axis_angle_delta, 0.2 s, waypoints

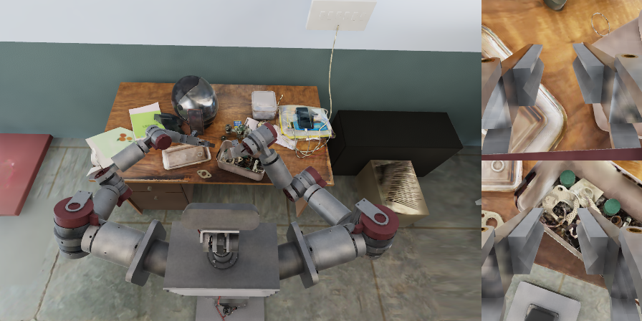R 455 -7 177, 43 18 -88, 32 -95 -4, 27. L 581 118 58, 31 -60 -74, -39 -79 47, 25. Camera -179 -34 1234, 50 -1 -87, 1 -100 2

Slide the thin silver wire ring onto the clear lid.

right position: 0.8 -9.8 -1.4; rotation: -0.08 0.37 -0.93 28.0; gripper: 2.7
left position: 1.0 -2.9 -0.2; rotation: -0.50 0.48 0.72 27.9; gripper: 2.4
